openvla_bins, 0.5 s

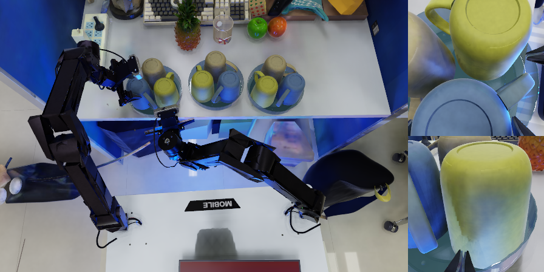R -137 -92 952, -30 -82 49, 95 -28 12, 0. L -231 -166 923, 58 10 81, 30 90 -32, 77. Camera 925, 0 -32 -95

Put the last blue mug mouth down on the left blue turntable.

128 128 128 128 128 128 0 127 128 128 129 129 127 255
